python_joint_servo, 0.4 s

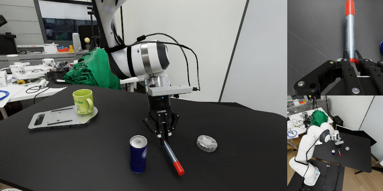R joints -19 42 -3 -110 -28 126 -28, 436 -269 56, -50 -27 -83, -48 88 1, 17. Camera 43 -263 408, 89 17 -43, 20 -98 3
arm.servo_j([-0.325, 0.739, -0.057, -1.914, -0.490, 2.194, -0.497])
arm.gripper.move(0.017)

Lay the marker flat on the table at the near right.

arm.servo_j([-0.314, 0.840, -0.064, -1.837, -0.502, 2.218, -0.485])
arm.gripper.move(0.000)
